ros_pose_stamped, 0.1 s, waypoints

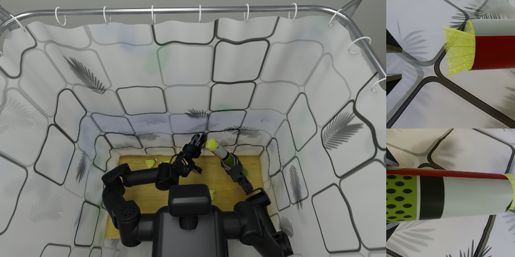R 419 -224 216, 88 48 6, 39 -78 49, 66. L 450 -61 425, 88 -48 -1, 41 75 -52, 28. Camera -120 -19 1436, 52 0 -85, -2 -100 -1
right_pose: {position: {x: 0.4194, y: -0.2240, z: 0.2162}, orientation: {x: 0.601, y: 0.332, z: 0.727, w: 0.004}}
right_gripper: {position: 0.0657}
left_pose: {position: {x: 0.4502, y: -0.0615, z: 0.4255}, orientation: {x: -0.017, y: 0.711, z: -0.353, w: 0.607}}
left_gripper: {position: 0.0284}

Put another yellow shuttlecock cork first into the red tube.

right_pose: {position: {x: 0.4197, y: -0.2243, z: 0.2162}, orientation: {x: 0.602, y: 0.330, z: 0.727, w: 0.006}}
right_gripper: {position: 0.0241}
left_pose: {position: {x: 0.4501, y: -0.0562, z: 0.4007}, orientation: {x: -0.007, y: 0.716, z: -0.349, w: 0.605}}
left_gripper: {position: 0.0691}
